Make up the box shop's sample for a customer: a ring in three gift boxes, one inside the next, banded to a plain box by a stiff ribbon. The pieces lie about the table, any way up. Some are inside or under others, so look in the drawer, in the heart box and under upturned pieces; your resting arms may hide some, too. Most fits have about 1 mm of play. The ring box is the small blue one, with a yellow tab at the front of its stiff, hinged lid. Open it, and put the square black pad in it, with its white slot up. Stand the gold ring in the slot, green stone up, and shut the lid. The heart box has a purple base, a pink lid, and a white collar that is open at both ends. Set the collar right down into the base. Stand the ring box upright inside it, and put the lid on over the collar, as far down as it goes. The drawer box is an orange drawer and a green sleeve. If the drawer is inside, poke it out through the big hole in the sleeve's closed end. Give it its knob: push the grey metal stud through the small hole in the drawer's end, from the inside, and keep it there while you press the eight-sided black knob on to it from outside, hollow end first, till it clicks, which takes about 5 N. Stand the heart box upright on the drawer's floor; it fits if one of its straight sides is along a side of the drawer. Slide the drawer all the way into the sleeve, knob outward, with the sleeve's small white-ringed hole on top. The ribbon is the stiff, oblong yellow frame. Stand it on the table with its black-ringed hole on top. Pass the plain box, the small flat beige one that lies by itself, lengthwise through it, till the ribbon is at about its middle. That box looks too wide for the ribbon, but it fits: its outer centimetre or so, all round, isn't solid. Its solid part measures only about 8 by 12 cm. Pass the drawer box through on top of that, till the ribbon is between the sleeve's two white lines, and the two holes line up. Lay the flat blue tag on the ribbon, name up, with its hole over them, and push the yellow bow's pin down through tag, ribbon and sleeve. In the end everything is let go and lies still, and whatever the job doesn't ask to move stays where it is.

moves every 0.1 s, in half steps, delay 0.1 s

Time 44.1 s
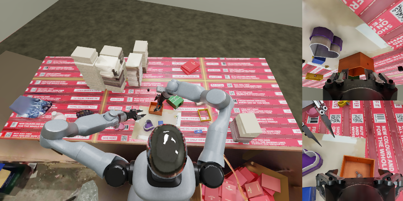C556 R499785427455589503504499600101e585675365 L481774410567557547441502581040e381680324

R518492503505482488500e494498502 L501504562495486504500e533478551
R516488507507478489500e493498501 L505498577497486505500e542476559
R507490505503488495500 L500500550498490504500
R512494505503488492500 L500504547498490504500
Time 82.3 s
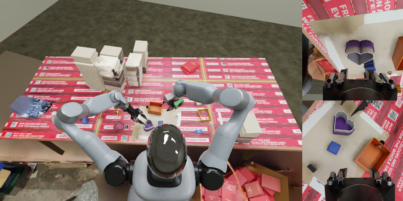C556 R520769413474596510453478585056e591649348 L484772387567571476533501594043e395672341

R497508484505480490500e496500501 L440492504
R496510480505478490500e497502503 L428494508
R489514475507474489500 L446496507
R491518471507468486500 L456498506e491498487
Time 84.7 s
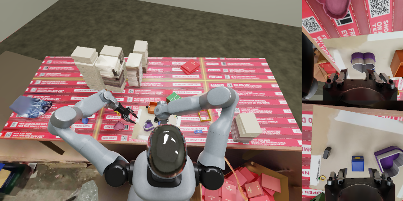C556 R513783392502596526400504495056e579653355 L468771388567571477533500594044e390673335

hold
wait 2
R501514504
R500526506
R500530506e510540521
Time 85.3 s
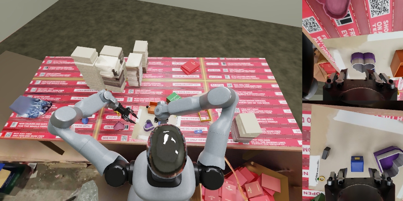C556 R513784392502596526400503495056e580655357 L468771388567571477533500594044e390673335

R498526504e515542521
R497522503
R498512501
R500510503
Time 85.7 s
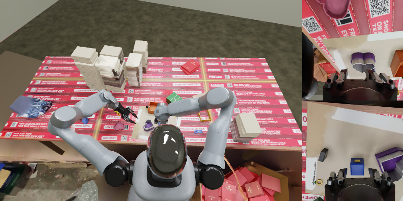C556 R513789393502597526400503495056e582662360 L468771388567571477533500594044e390673335

R501512504e516530510
R501516504e519538513
R498516501
R498510501
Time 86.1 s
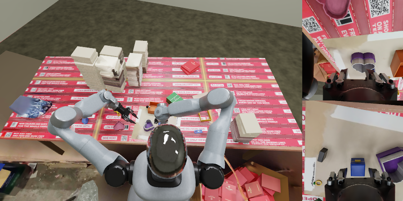C556 R513791394502597526400503495056e583666362 L468771388567571477533500594044e390673335

R498504501
Re507510502
Re507510502
hold
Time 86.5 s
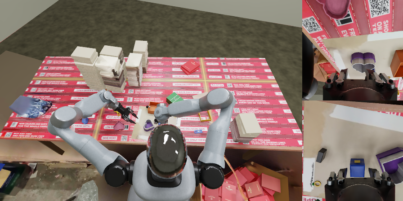C556 R513792394502597526400503495056e584667362 L468771388567571477533500594044e390673335

hold
hold
R501500502500502500460
R501500502500502500460
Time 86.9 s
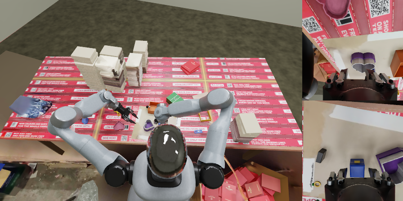C556 R513792394502597526400503496046e584668362 L468771388567571477533500594044e390673335

R500500500498500501460
R499500498498500501465
R500500500500500500465
R499500498500500500465
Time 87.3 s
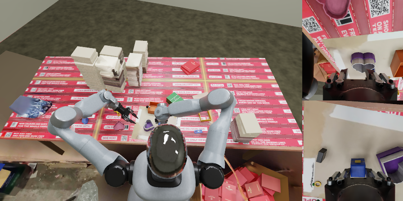C556 R513792394502597526400503496036e585667362 L468771388567571477533500594044e390673335

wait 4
R499490498 L503496500497496500509
R499478498 L506492498494492500509
R500456503498506501490 L515484495488482502506
R501442504498512504490e528488484 L522480492483472504500
R502448512495522507490e529498488 L526476491480470504500
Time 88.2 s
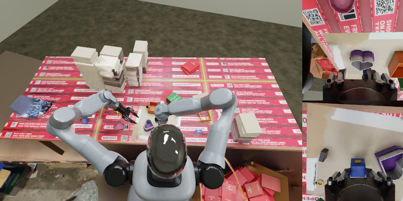C556 R513787394502597524400503499036e586666361 L470768388568570480522507597052e389672333

R502464509492532509490 L527476488480468504500
R503472516492536509490 L526476491480468504500
R503472516492536509490 L525476489480468504500
R503474516492538509490 L523480491480468504500
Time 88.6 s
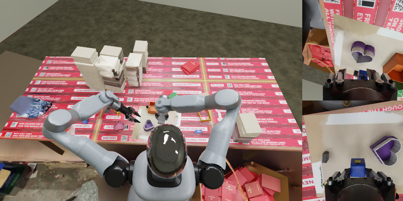C556 R513780395501598518402498521036e590666359 L476763388570570486498521598052e388668329

R503474513492538509490 L525478492480470504500e501476483
R503476513491538511490 L525480492480470504500e504476486
R505476515491538511490 L523482493481468506500
R506476513491538511490 L522484492478468505500
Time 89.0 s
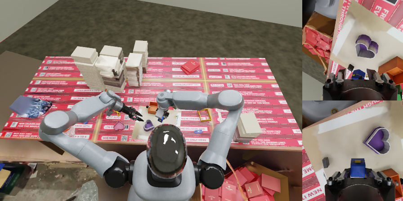C556 R514775396499599511412493547036e594667358 L481758389571570494473535590052e387665325

R505476512492536509490 L523484493480470504500
R505476515492536509490 L521484497481470506500
R503476513491538511490 L521484497481468506500e523458496
R505476515491538511490 L523484499480468504500e534444500
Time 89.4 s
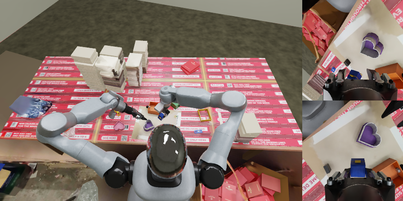C556 R515769398493600505431492572036e598668357 L486754390569572501449547572052e389660322

R505476512491538511490 L517490496480470507500
R505476512491538511490 L514492498480470507500
R505476512489538509490e511490488 L517490501481468506500e549440503
R503476513489538509490e508484488 L515492503478468505500e563430507
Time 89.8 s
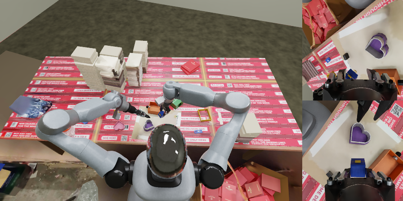C556 R515765399487599500451494587036e601669355 L489752390566575506435554553052e394652322

R507474518494538508490 L513494502478470505500
R509476516492536509490 L511496504476472502500
R506476513492536509490 L513496502473474499500e558460516
R505476515492538509490e506474482 L509496508472476498500e562462521
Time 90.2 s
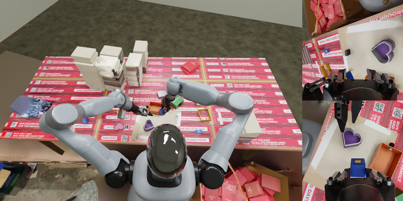C556 R516761400481598498476498597036e603667353 L492751391564576506425561527052e405642323

R503476510491536511490e495448475 L506496510472476498500
R511480517495528504490 L506498513472476495500
R510488512497522503490 L506500510471476496500
R504494505498510501490 L506500510471476496500
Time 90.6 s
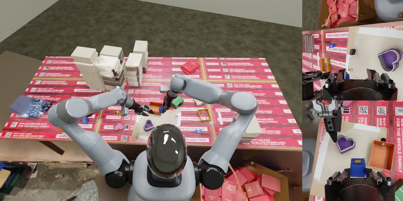C556 R516756402474596497499503600036e603661350 L494750393566575502425567499052e414637328

R507498505e480464488 L508500512471476496500
Re475462490 L505504512471476496500
R505500506 L510496512472476492500
R504500505 L514494514472476492500e477530517
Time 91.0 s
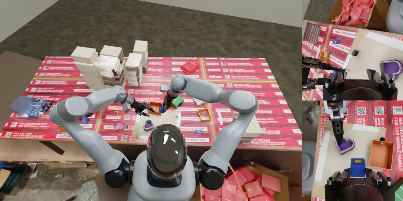C556 R516756402473596497501504600036e600655348 L495750395569572497430565471052e412641331

Re477470491 L510498512471476496500
Re470460486 L507500515471474493500
R505498506 L506502513472476495500e497518518
R504500505 L503508513471476496500e484528519
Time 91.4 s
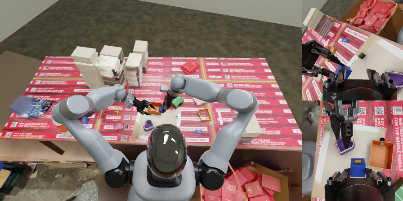C556 R516756402473596497501504600036e596650346 L497750397573568495441560446052e411644335

Re475472490 L509502516469476495500
Re466462487 L507502518469476495500
R507498505 L504506517471476496500e476534512
R507500505 L503508516471474496500e460546508
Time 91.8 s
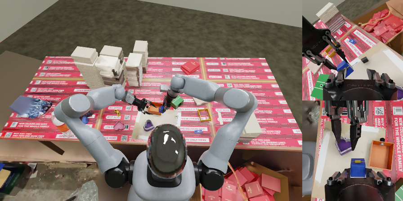C556 R516756402473596497501504600036e592646345 L498751399577564493454547424052e410648338

Re478480493 L509502516471474493500
Re472474489 L509502516472476495500
R505498503 L506508516472476495500e485530510
R504500505 L504510517471476496500e482532510
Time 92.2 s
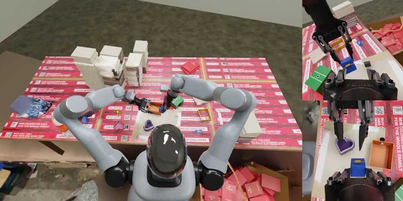C556 R516756402473596497501504600036e588643344 L499752402580559495472530409052e406654340

L503506516472476495500
Re484486493 L503502513483486496500
Re481484493 L502506509483486496500
R505498503 L503508513479482497500
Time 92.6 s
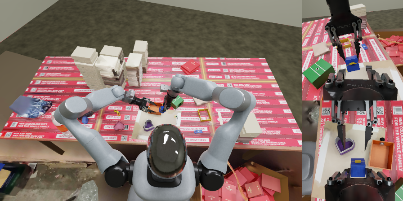C556 R516756402474596497501504600036e587641343 L500753404583555497487513402052e404659342

R503498503 L501508510482486497500
L499506508486490499500
L501506507486490499500
L501506504492494499500
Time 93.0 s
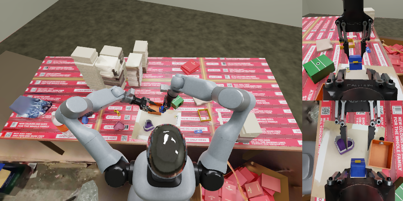C556 R516756402474596497501503600036e586641343 L500754405585553498497502400052e403660343

L501506502
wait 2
L500504500
L500504500
hold
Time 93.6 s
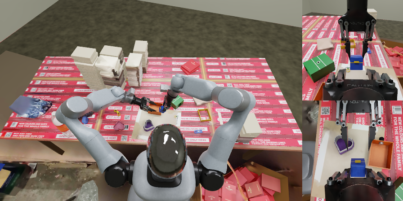C556 R516756402474596497501503600036e586641343 L500755405585553498497500400052e404660343

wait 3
L513508500
L524514498
L530518495
L527516495
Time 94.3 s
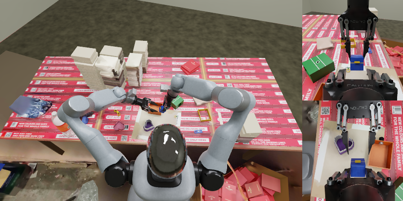C556 R516756402474596497501503600036e586641343 L503757405584554498498500400052e405661345

L523512496
L517508499
L514508498
L513508500
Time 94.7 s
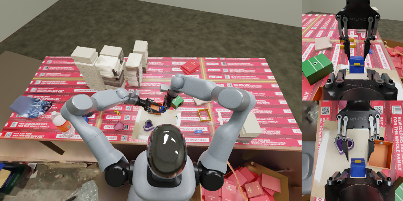C556 R516756402474596497501503600036e586641343 L507759405584554498497500400052e408662348

L513506500
L514506498
L513506500
L507502499
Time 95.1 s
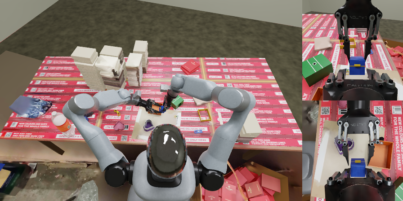C556 R516756402474596497501503600036e586641343 L509761405584554498497500400052e409662349

hold
hold
hold
L500498500500500500460
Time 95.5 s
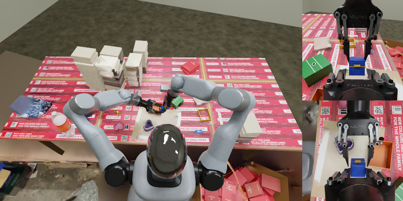C556 R516756402474596497501503600036e586641343 L510761405584553498497500400052e409662350

L500498500500500500460
L500500500500500500460
L500500500500500500465
L500500500500500500465
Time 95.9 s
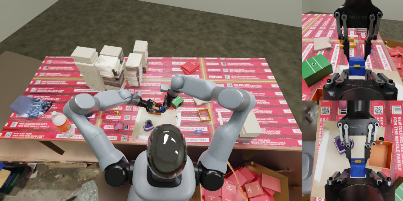C556 R516756402474596497501503600036e586641343 L510761405585553498497500400036e409662350

L500500500500500500465
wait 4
R502498499499500508490 L500500500500500497490
R502498499500500516490 L500498500500500494490
R502496499501502526490 L500500497500500487490
R503496497500502534490 L500500497500500484490
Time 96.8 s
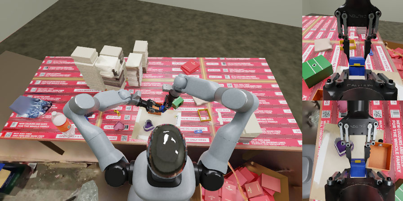C556 R516755403467594498501503600036e591642342 L510761405586551498498501400036e409664350

R503496497501502538490 L500500497499500483490
R503494497501502538490 L499500498499502483490
R503496497500500537490 L499500498499500483490
R504496499500500537490 L499500498497500484490
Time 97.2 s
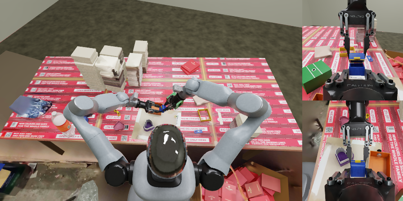C556 R517754403440580499501502600036e608652339 L510761405592538498497501400036e405671351

R503498497500500537490 L497500497497500484490
R504498499501502536490 L499500498500500484490
R504498499501502536490 L499500498499500483490e475552498
R504498499500500537490 L499500498499500483490e472558495
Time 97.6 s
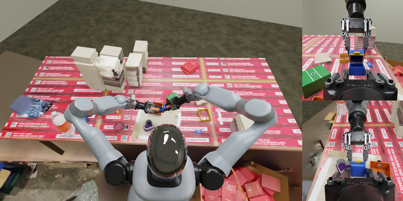C556 R517753402424565500500501600036e618661337 L510762405596529497497500400036e403677352

R503498500501500538490 L497498500499500483490
R504498502501502538490 L498498501500500484490
R504500499500502537490 L499500498500500484490
R504502499501500536490 L499500498499500483490e481558493
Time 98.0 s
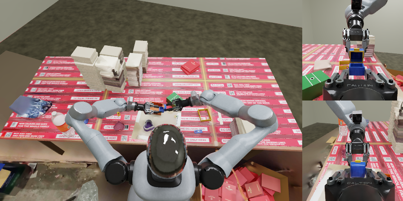C556 R518752402408539500500500600036e626675336 L511762405599516497497500400036e399688351

R504502502500500537490 L498500501499500483490e478566490
R503502500500500537490 L498498501499500483490
R504502502501502536490e514582504 L498498501501500483490
R503504500501502536490e513588502 L497500500501500483490
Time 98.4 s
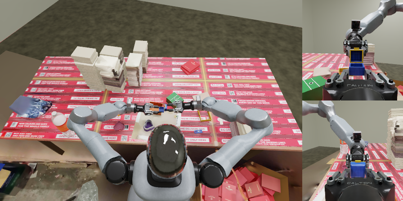C556 R518752402401516500500499600036e628686338 L511762405600505497497500400036e397698351

R504504499499502530490 L500500500500500487490e488554489
R504506502499500524490 L500500500499500490490e487552485
R501500502500500513490e502542499 L497496503499500493490
R500504503e505524493
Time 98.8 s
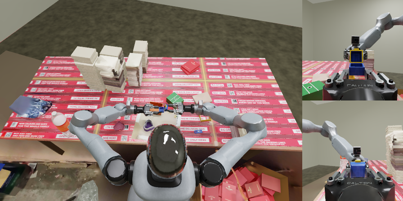C556 R518752402400497501501499600036e629699339 L511762405600496497497499400036e396706350

L500496500
hold
R503502500
R503502500
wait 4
R503502500500500500515
R503502500500500500515
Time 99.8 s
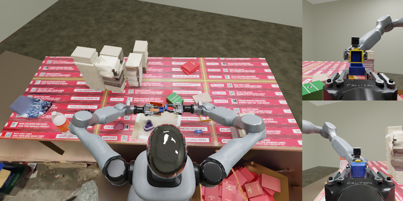C556 R518752402400496501501499600036e629701338 L511762405600496497497499400036e396707350

R501502502500500500514
R499498498500500500505
hold
R497498497
